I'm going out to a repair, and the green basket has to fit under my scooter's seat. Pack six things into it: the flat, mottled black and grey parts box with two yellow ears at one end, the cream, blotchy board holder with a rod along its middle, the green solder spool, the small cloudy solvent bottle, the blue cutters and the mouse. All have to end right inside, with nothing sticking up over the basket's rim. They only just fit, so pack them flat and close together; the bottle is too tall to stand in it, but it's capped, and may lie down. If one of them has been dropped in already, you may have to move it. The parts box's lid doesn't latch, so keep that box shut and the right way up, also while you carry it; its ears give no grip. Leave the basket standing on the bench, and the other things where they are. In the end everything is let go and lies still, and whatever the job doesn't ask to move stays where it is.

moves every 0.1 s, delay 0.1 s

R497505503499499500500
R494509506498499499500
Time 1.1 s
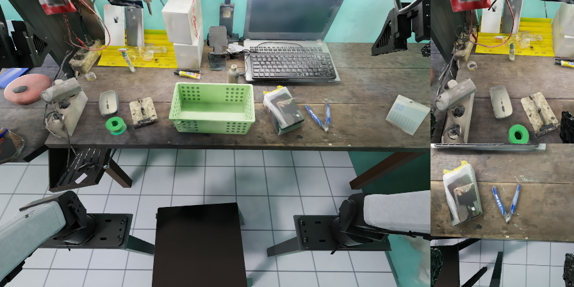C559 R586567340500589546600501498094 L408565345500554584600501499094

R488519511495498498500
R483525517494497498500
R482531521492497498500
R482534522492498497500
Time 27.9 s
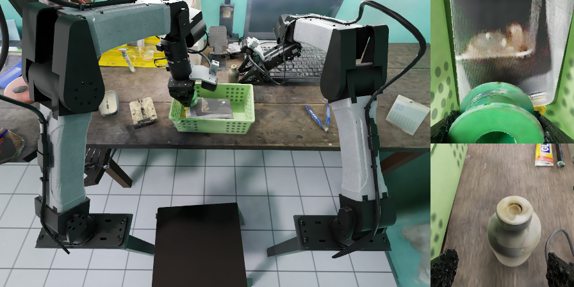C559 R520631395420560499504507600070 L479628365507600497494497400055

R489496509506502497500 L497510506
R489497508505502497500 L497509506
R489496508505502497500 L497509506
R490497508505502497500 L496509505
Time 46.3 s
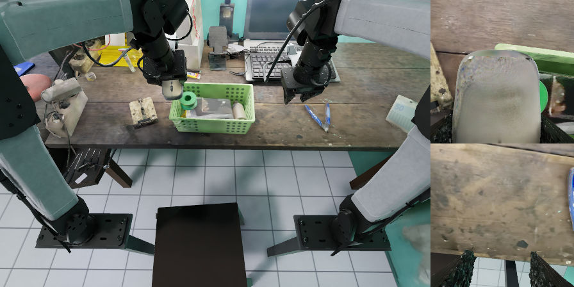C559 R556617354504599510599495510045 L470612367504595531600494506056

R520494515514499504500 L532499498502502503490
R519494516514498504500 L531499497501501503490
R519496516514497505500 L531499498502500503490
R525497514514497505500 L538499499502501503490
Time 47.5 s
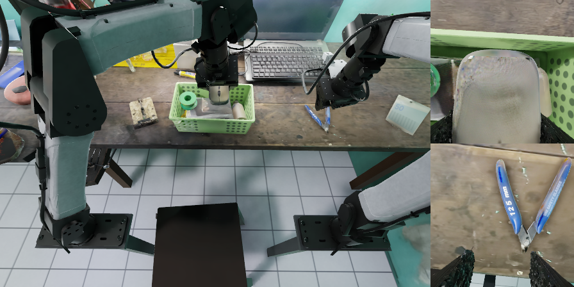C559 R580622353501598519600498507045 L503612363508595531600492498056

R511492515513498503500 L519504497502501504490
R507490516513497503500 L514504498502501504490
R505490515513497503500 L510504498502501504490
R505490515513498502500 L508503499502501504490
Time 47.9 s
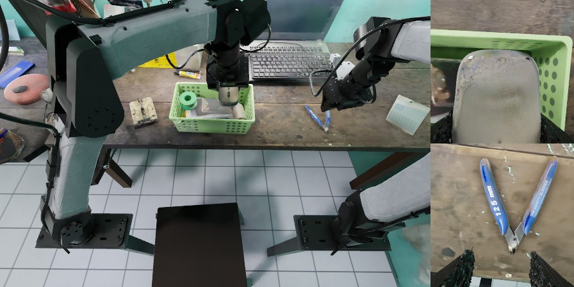C559 R584623353500598520600499507045 L509613363509595531600492497056

R505490514513498502500 L509503500502501504490
R505490515512498502500 L510503499502501504490
R505490515512498502500 L510504498502501504490
R506490515512498502500 L510504498502501504490
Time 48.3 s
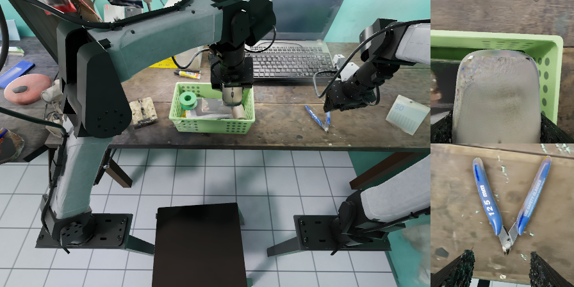C559 R586624353499598522600499507045 L512613363509595531600492496056

R504491515512498502500 L507504498502501504490
R501491515512498501500 L504503499502501504490
R499490515511498501500 L501503499502500504490
R498489515511499501500 L500502500503500504490
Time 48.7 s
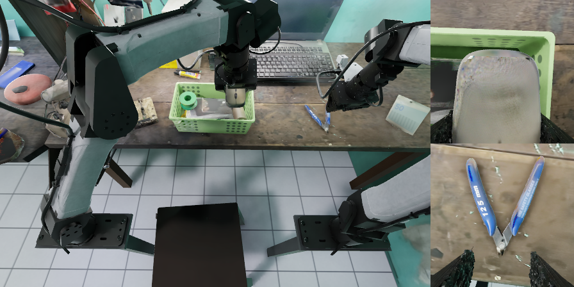C559 R588624353498597523600500508045 L514614362509595530600492496056

R498489515511499501500 L501502501503500503490
R498489515511499501500 L501502501503501503490
R498490514510499501500 L501503500502501503490
R499492511508499501500 L501502500
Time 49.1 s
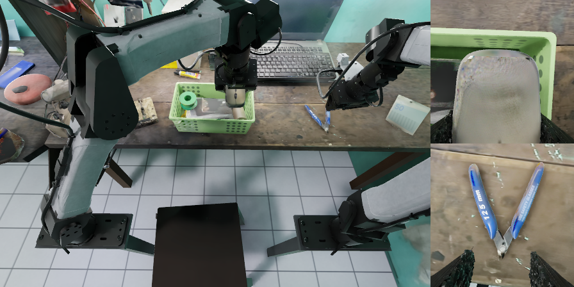C559 R587623354498596526600500508045 L514614362508595532600493496056

R500496508505499500500
R501499504
R501500502 L499498501
hold
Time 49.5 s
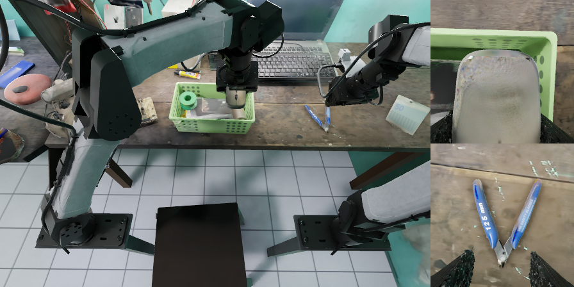C559 R587621357497595532600500509045 L514615362506594532600495495056

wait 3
L501505501
L503510501501500499490
L504519501
L504526500
L506520501
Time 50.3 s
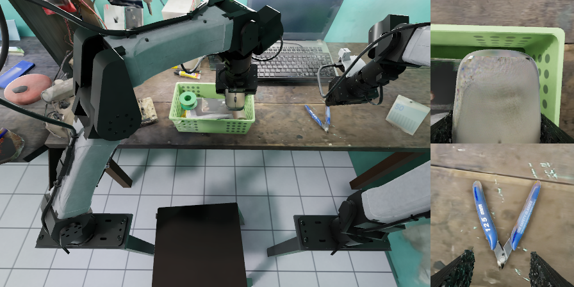C559 R587621357497595532600500509045 L513618362504595531600497495056

L508515503502499497490
L508512503503499496490
L507515502502500497490
L505514500
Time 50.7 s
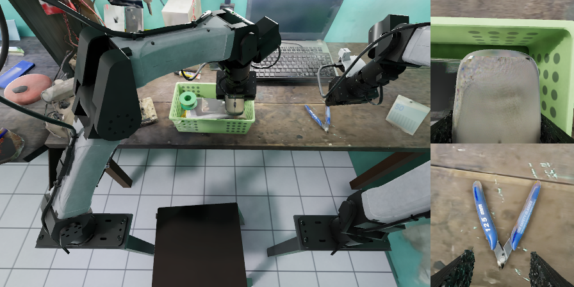C559 R587621357497595532600500509045 L513623362504595531600497495056

L506509501502500497490
L506509501502500497490
L505510501
L505510501
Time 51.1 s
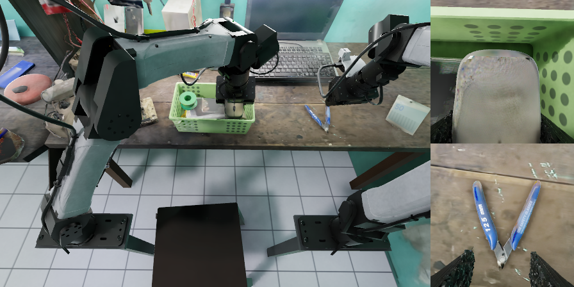C559 R587621357497595532600500509045 L513626362504595531600498495056

L505510501502500498490
L504508500
L504506500
L504504500
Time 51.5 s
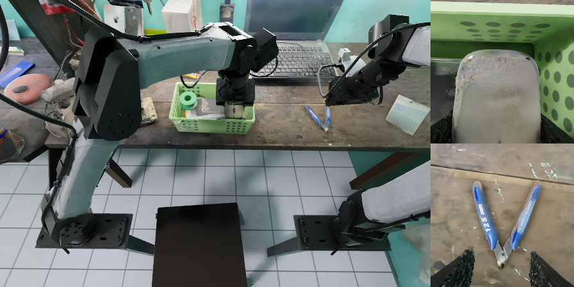C559 R587621357497595532600500509045 L514628362504595531600497495056

L504504500
L504504500
L504504500
L503502500
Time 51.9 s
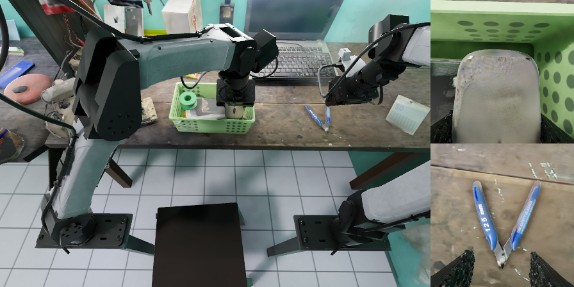C559 R587621357497595532600500509045 L514629362504595531600497495056

L503500501
hold
hold
hold
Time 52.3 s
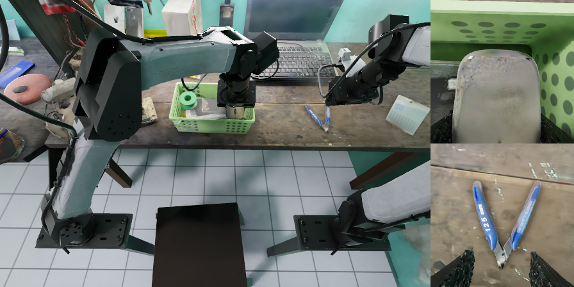C559 R587621357497595532600500509045 L515629362505594533600497495056

hold
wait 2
L500499499499500499514
L500499499499500499508
L500499499499500499507
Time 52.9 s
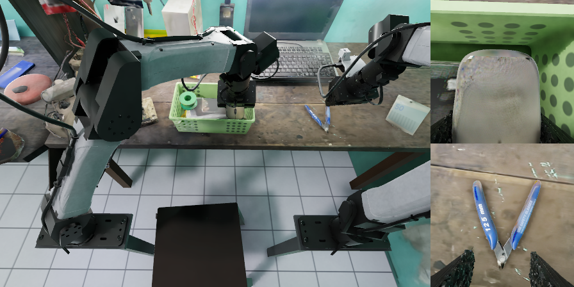C559 R587621357497595532600500509045 L515630362505594533600497495061

L500497499
L500496500
L500496500
L499496500
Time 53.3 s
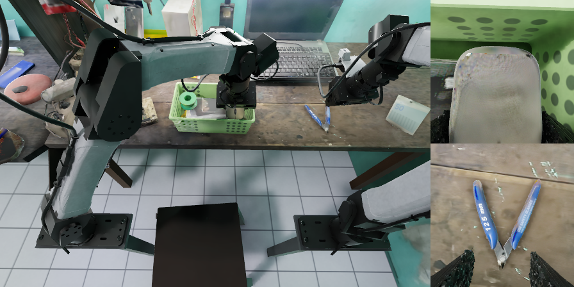C559 R587621357497595532600500509045 L515630361505595532600496495064

L498489499499500500500
L496483498499500501500
L493469497498500502500
L491457496498500503500
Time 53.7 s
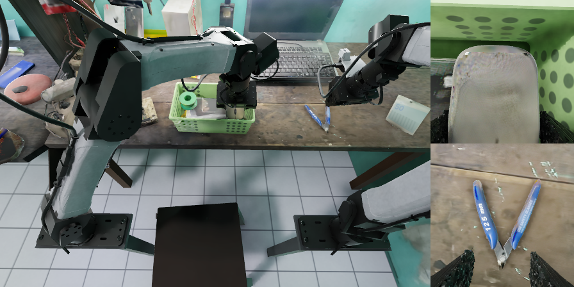C559 R587621357497595532600500509045 L515629361506595532600496495064

L484448496497497502500
L475449495494495503500
L460467496493493503500
L448484500493492502500
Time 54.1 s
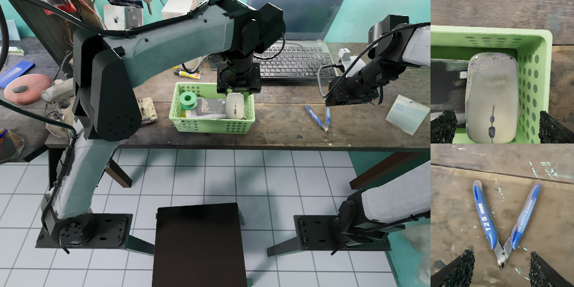C559 R587621357497595532600500509045 L515613362508594532600493497064

L445500500493492502500
L449506501493493502500
L457506503495494500500
L460506503496495499500
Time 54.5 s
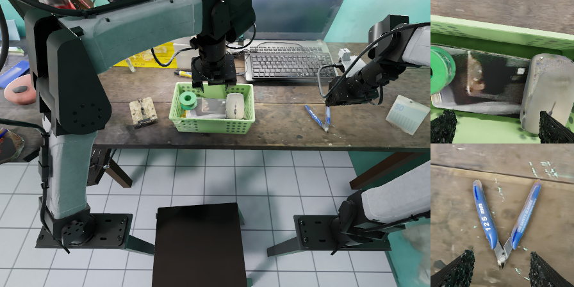C559 R587621357497595532600500509045 L497612362502597526600496507064

L470503503497497499500
L470501505498497498500
L467502505498497498500
L459505504496497499500
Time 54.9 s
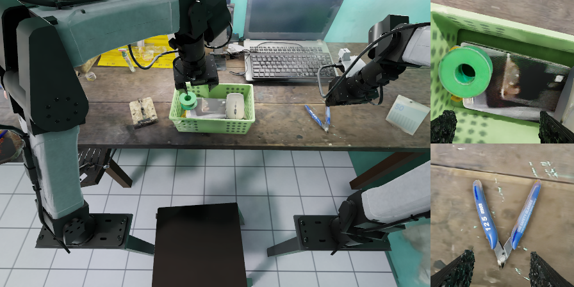C559 R587621357497595532600500509045 L485615362501598521599496515064

L468503505498498500500
L469503505498498500500
L467504503497499500500
L460506502496498500500
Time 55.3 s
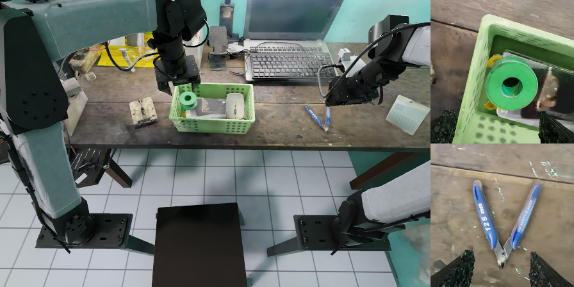C559 R587621357497595532600500509045 L474616363499598518598497522064

L466503503497498500500
L467503503497498500500
L467504502497499500500
L460507501496498500500
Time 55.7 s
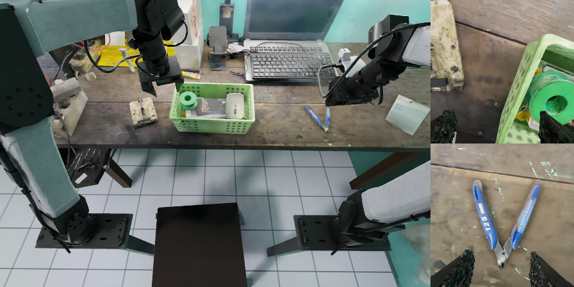C559 R587621357497595532600500509045 L462618364498599514596498528064

L467505501497499500500
L470504501497499500500
L476503501498501500500
L477503500497501500500
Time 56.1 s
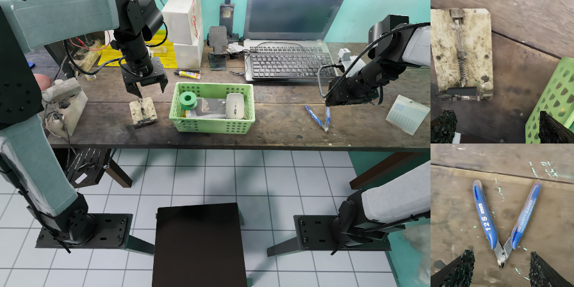C559 R587621357497595532600500509045 L451620365497599511594499533064

L477503500497500500500
L482502499
L486502497498501501500
L488502497
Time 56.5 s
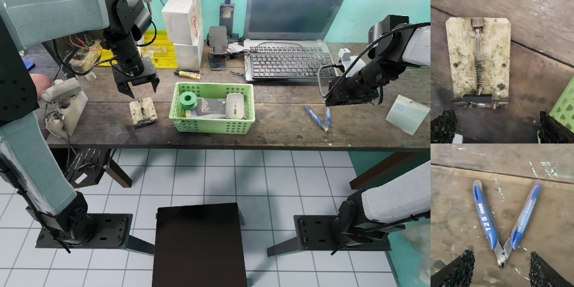C559 R587621357497595532600500509045 L445621366497600509593499536064

L488501498498501500500
L487501499
L487501499
L489502498498501500500
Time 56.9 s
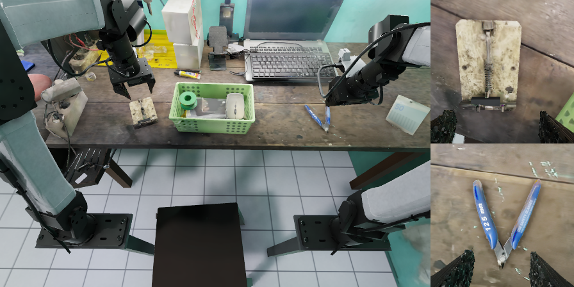C559 R587621357497595532600500509045 L442622366497600508593500537064

L491501498
L494501498
L496501497498502500500
L497501497498502500500
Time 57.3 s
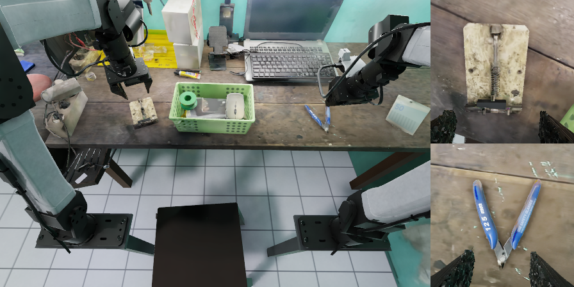C559 R587621357497595532600500509045 L440622366497600508593500538064

L497500497498502500500
L497501497498502500500
L497501497
L498500498
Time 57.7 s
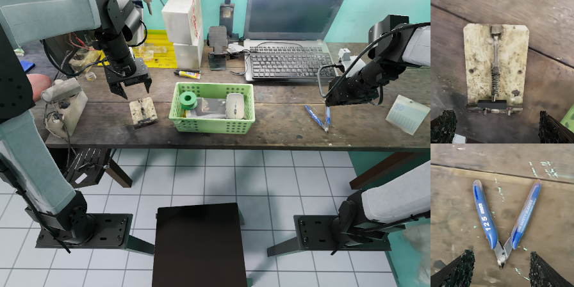C559 R587621357497595532600500509045 L439622366497600508593500537064

L499500498
L500500498
L500500498
L499500498
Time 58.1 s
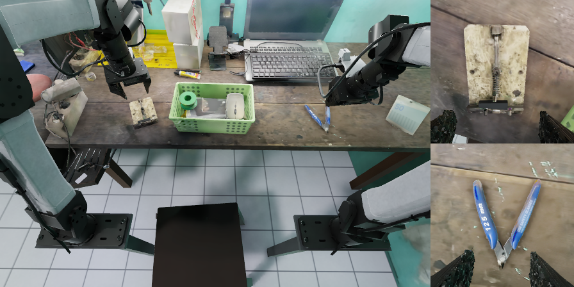C559 R587621357497595532600500509045 L439622366497600508593500536064

L500500498
L500500498
L500500498
hold
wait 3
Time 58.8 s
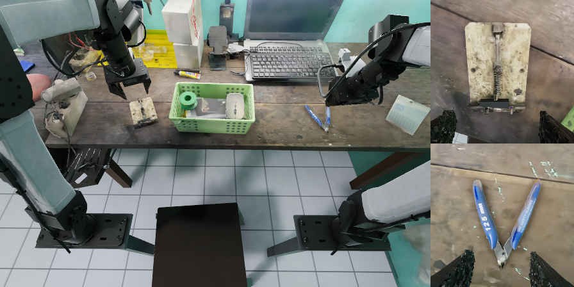C559 R587621357497595532600500509045 L439622366497600507593500536064

hold
hold
L500506502501500500470
L500513503502500500470
L500525505502500500484
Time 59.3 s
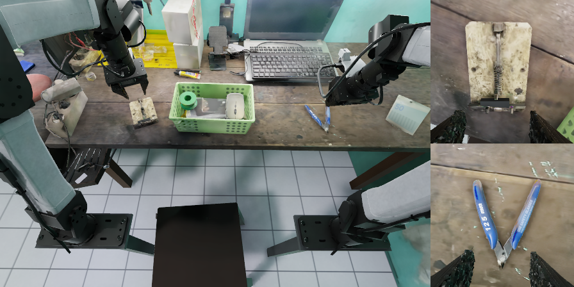C559 R587621357497595532600500509045 L439622365497600506593501536042

L500533507
L500527511504500500500
L500528512504500500500
L500530510
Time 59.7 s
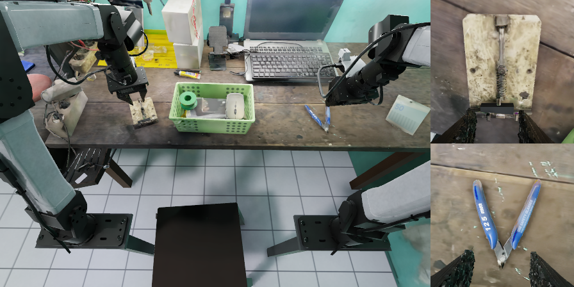C559 R587621357497595532600500509045 L439628364497600506593501536034

L499533507
L498531507
L498528508501500501500
L498525508
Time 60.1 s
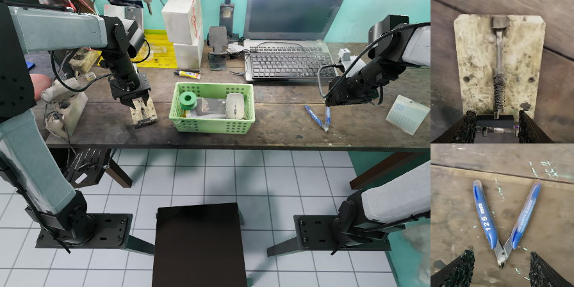C559 R587621357497595532600500509045 L439633364497600507593500536034

L498524506
L497525505500500501500
L497525504
L497524504
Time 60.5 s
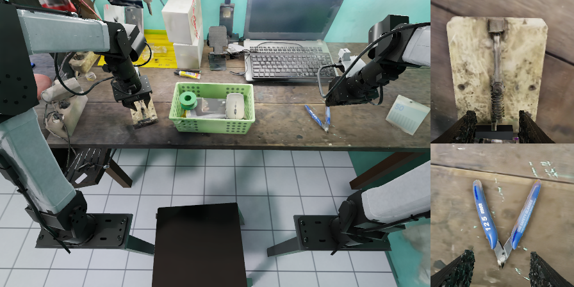C559 R587621357497595532600500509045 L439636365497600507593500536034

L497521504
L498518504
L498516504
L497515503
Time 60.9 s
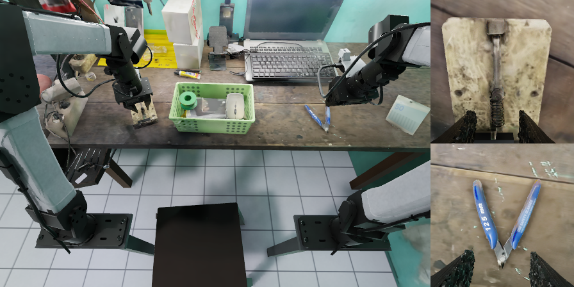C559 R587621357497595532600500509045 L439638365497600507593500536034

L497516503
L497516502
L498513502
L499507502
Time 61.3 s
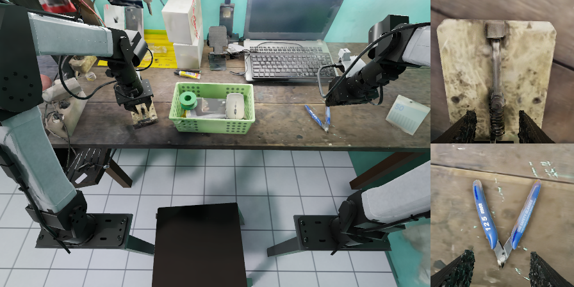C559 R587621357497595532600500509045 L439641365497600506593500536034

L500502503
L499500502
hold
hold
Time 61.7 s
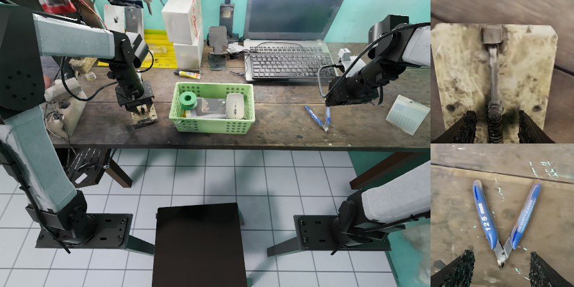C559 R587621357497595532600500509045 L439642366498600507593500536034

L499500499499500500466
L499500499499500500466
L499500499499500500486
L500500499499500500492
